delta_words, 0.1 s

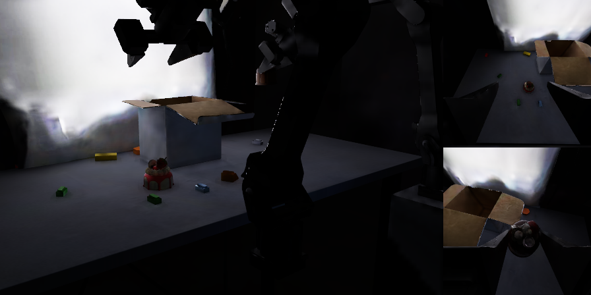R 126 82 1285, -60 68 42, 58 1 82, 47. L -134 41 889, -49 64 59, 77 0 64, 85. Camera 330, 0 23 97, 100 0 0

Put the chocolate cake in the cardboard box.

R left 6 away 2 tipaway 0 close 6 L tipaway 0
